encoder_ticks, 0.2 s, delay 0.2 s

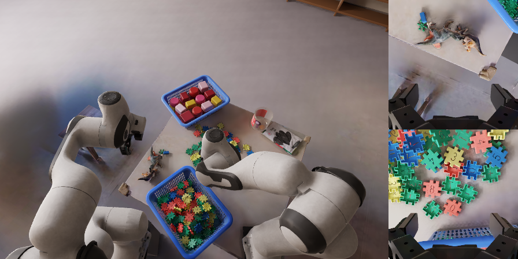R joints 22 -10 21 -155 6 146 46, 304 -43 140, 0 0 -100, -82 -58 0, 85. L joints 0 -41 -1 -153 1 113 46, 333 306 309, 2 2 -100, -100 4 -2, 85. Camera -119 24 1217, 51 1 -86, 4 -100 1
2293,1935,2283,285,2120,3706,2574,85,2044,1580,2042,305,2054,3334,2572,85

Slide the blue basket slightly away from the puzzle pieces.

2315,1975,2299,210,2115,3819,2551,85,2044,1580,2042,305,2054,3334,2572,85
